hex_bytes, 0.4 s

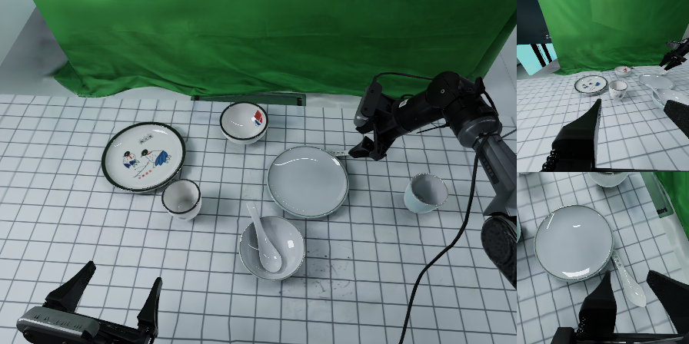R 219 609 423, -45 87 19, 37 -1 93, 61. L -202 518 109, 21 25 95, 97 5 -23, 99. Camera 676, 0 87 49, 100 0 0

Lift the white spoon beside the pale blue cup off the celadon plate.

80C8117FE7F97FD8075EF800800800800800800000
